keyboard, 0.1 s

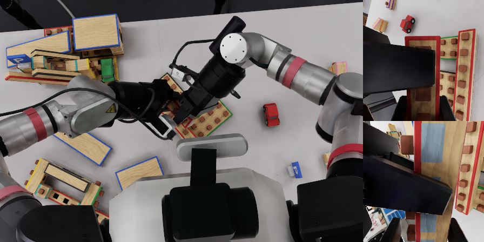R 13 1054 174, -55 63 -55, 54 77 34, 53. L -27 1067 220, 69 71 13, -54 63 -56, 31. Camera 1224, 0 99 15, 100 0 0

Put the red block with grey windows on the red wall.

R> a1 r1 L> d1 s1 x31
